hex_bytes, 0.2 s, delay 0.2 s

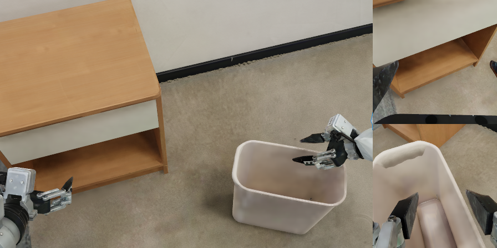R 273 890 486, -68 67 29, 45 7 89, 59. L -284 792 375, 11 57 82, 99 1 -14, 100. Camera 1135, 0 85 53, 100 0 0

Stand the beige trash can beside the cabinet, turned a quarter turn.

84182483F8977E676F74B7FE7FD7FD800800800002
